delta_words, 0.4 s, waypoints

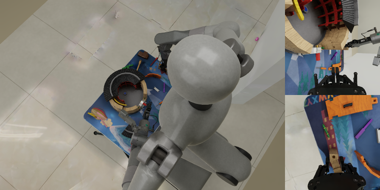R 155 1385 614, 16 97 -20, -77 0 -64, 26. L 31 1305 347, 17 52 84, 30 -84 46, 1. Camera 1431, 0 95 30, 100 0 0

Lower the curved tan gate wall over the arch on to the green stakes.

R right 4 down 12 near 3 tipaway 0 open 1 L right 0 tipaway 0
